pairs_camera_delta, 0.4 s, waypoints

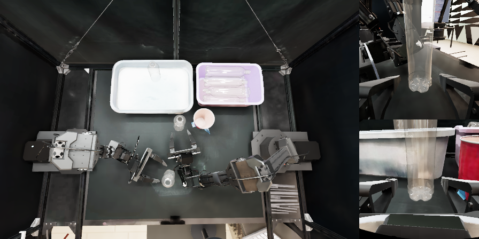R 2 64 808, -18 -96 22, 98 -17 7, 66. L -83 239 778, 91 42 0, -42 90 -16, 66. Camera 857, 3 -18 -98

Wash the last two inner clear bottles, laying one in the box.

R: position x=-3 y=-42 z=+12 rotation rx=+0.0 ry=+0.4 rz=+0.4 grip=+1 | L: position x=+38 y=+16 z=-1 rotation rx=-0.5 ry=+0.1 rz=-0.2 grip=+1
